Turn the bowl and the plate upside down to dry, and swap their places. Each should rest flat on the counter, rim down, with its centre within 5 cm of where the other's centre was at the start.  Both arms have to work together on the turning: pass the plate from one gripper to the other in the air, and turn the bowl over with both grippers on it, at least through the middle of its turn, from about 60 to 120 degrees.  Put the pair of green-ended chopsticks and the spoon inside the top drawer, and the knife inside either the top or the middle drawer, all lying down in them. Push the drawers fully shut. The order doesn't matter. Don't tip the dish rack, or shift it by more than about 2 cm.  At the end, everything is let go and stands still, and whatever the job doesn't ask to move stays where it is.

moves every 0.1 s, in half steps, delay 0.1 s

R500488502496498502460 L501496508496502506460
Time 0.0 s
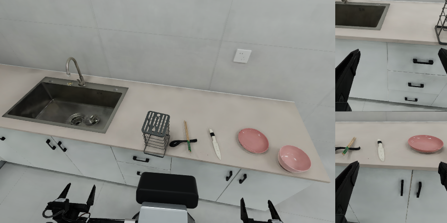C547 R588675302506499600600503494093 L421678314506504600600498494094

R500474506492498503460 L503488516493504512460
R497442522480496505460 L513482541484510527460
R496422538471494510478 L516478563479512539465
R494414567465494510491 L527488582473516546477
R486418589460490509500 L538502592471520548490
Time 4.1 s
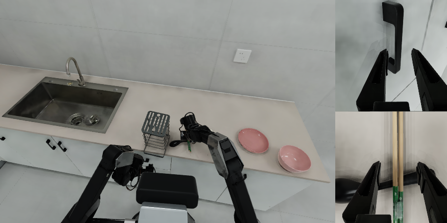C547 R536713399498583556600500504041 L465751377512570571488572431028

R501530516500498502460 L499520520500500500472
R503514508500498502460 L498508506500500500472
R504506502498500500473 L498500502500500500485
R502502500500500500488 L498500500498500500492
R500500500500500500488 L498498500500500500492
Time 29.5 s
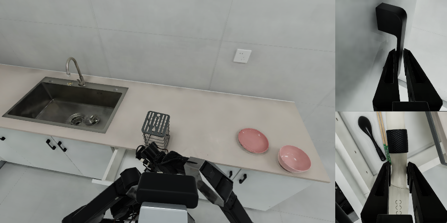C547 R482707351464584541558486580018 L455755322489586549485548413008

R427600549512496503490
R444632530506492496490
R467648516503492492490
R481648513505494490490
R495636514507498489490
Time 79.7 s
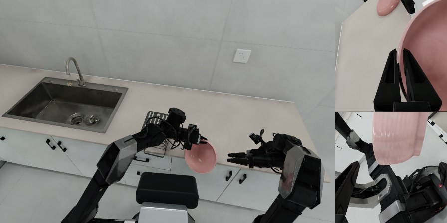C547 R568665339407529521536570561092 L548659355593537498475558422007

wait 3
R488504505
R477508510
R459512511
R447514510502498498500
R442514508
R446512504506496498500
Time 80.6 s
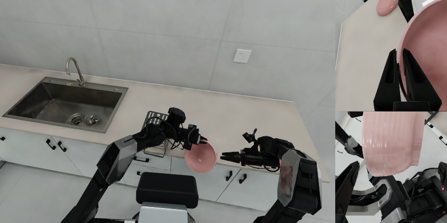C547 R561668343407529523537572558092 L548659355593537498475558422007

R454510503506496498500
R460510501
R476506500502498500460
R488504497502498500460
R496502498500498498460
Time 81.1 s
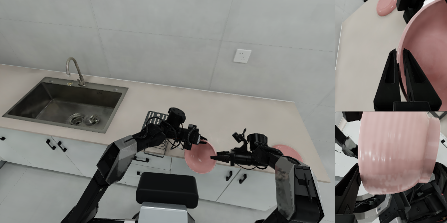C547 R553669344407529523537571560081 L548659355593537498475558422007

R496502498500498498460
R496502500500500498460
hold
hold
hold
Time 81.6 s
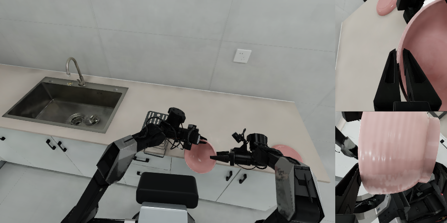C547 R552670344407529523537570560080 L548660355593537498475558422007

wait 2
R504496504506498498490 L506492502506500498494
R511492511512498495490 L512488505514500495494
R524484525522498493490 L521476513523498488495
R532478532529498490490 L527470518531498484495
R536474536535498488490 L531464518537498482494
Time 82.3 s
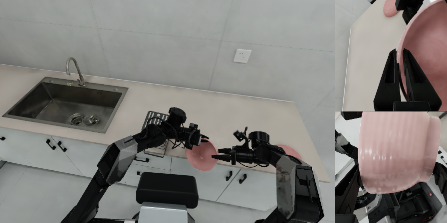C547 R555668346409532525540560569080 L550657356594533503478567429007

R539472538541498487490 L531462518541498481495
R538470536543498485490 L531462514543498481495
R536470534541498485490 L529466510543498481495
R532472530541498485490 L524470506543498481495
R530474526541498487490 L522474503543498481495
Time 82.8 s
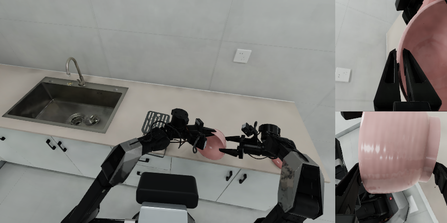C547 R564662355413534535545525586080 L557649360598516514491590458007

R530474522541500487490 L522478497543498481495
R527472518543500487490 L520480493543500481495
R525474514543500485490 L517480489543500483495
R525476510541498485490 L517484485543500483495
R523480509541498485490 L515490483543500483495
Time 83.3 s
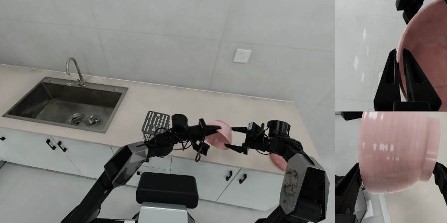C547 R570656360417530546544485589080 L561643360598495518506600495007

R520480507541500487490 L513496481543500483495
R516482503541500487490 L513498479543502485495
R516482499541500487490 L512500475543502485495
R514486497539500487490 L510504475539502487495
R512490495535500490490 L508508475535502488495
